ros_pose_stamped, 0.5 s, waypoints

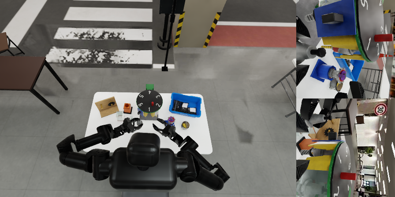R 371 -81 279, 65 75 -14, 75 -66 0, 50. L 385 48 235, 54 -73 -43, -80 -60 1, 48. Camera -106 -16 1473, 51 0 -86, 2 -100 1
right_pose: {position: {x: 0.3714, y: -0.0805, z: 0.2794}, orientation: {x: -0.686, y: -0.314, z: -0.598, w: 0.271}}
right_gripper: {position: 0.0496}
left_pose: {position: {x: 0.3854, y: 0.0475, z: 0.2347}, orientation: {x: 0.756, y: -0.379, z: 0.475, w: 0.242}}
left_gripper: {position: 0.0485}

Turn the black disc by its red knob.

right_pose: {position: {x: 0.4520, y: -0.0913, z: 0.3611}, orientation: {x: -0.719, y: -0.366, z: -0.526, w: 0.269}}
left_pose: {position: {x: 0.4399, y: 0.1118, z: 0.2401}, orientation: {x: 0.786, y: -0.310, z: 0.496, w: 0.200}}
left_gripper: {position: 0.0356}
